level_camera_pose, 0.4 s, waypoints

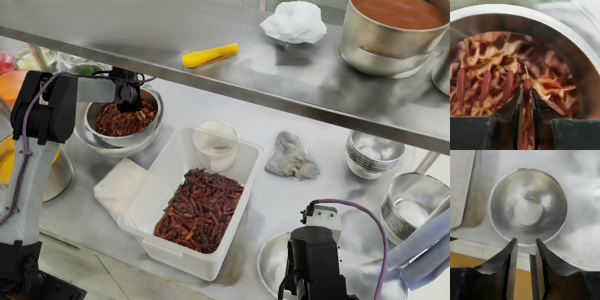R 149 665 245, 11 68 72, 99 0 -16, 21. L -298 795 818, -9 71 70, 99 1 12, 9. Camera 872, 0 78 63, 100 0 0
R537666311511568572599500484021 L425699454491571570599501512009

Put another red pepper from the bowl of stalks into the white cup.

R537666311511569572599500484022 L427676460492550586599495512006
